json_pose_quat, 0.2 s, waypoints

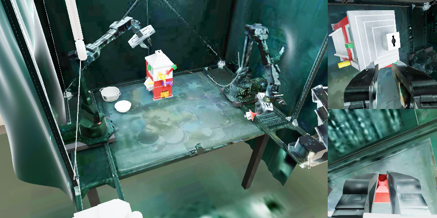R -245 -411 69, 9 11 -99, -90 43 -4, 9. L 222 68 366, 27 -55 -79, -9 -83 54, 20. Camera -1021 484 936, 73 -30 -62, -38 -93 0
{"right": {"position": [-0.245, -0.411, 0.069], "rotation": [0.070, -0.533, 0.843, 0.023], "gripper": 0.009}, "left": {"position": [0.222, 0.068, 0.366], "rotation": [0.288, 0.946, -0.002, 0.146], "gripper": 0.020}}

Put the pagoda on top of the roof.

{"right": {"position": [-0.253, -0.411, 0.075], "rotation": [0.056, -0.536, 0.842, 0.027], "gripper": 0.000}, "left": {"rotation": [0.289, 0.946, -0.002, 0.145], "gripper": 0.021}}
